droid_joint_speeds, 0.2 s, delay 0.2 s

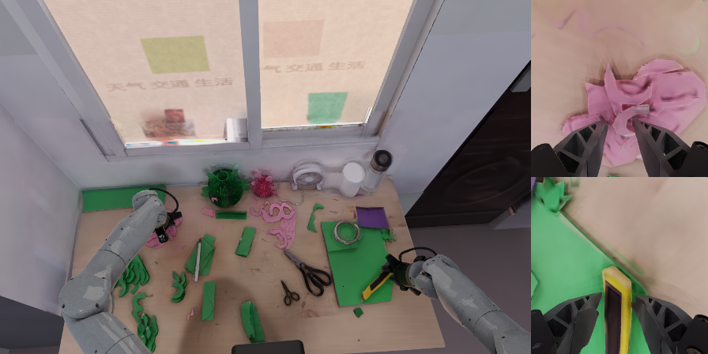R joints -84 11 44 -105 162 19 -24, 317 -416 25, 30 18 -94, -75 -57 -35, 37. L joints 7 -44 17 -64 37 -41 -45, 541 334 19, 20 6 -98, -29 96 0, 25. Camera 20 5 1246, 50 -3 -87, -6 -100 0

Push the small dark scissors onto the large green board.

[0.29, 0.25, -0.13, -0.16, 0.18, 0.11, -0.10, 0.54, -0.20, 0.11, -0.04, -0.18, -0.20, -0.09, -0.27, 0.68]
